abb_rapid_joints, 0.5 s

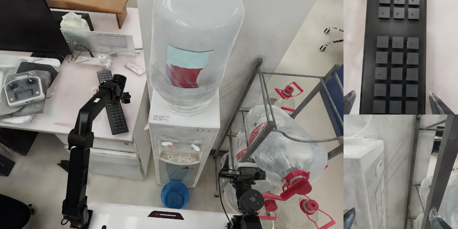R joints 5 1 1 1 3 -1, 244 -292 168, 100 1 -3, 1 -100 2, 88. L joints -7 136 117 -47 -24 -25, 546 306 46, 35 36 -87, 43 -88 -19, 87. Camera -81 -44 932, 55 3 -84, 8 -100 1
T_ROB_R: MoveAbsJ [4.6,1.1,1.0,0.8,2.9,-0.6], vmax, fine, tool0;
T_ROB_R: g_MoveTo 87.8;
T_ROB_L: MoveAbsJ [-7.2,135.9,117.2,-47.4,-23.8,-24.8], vmax, fine, tool0;
T_ROB_L: g_MoveTo 87.2;

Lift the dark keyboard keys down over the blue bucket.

T_ROB_L: MoveAbsJ [-6.5,137.8,117.2,-44.9,-23.5,-23.3], vmax, fine, tool0;
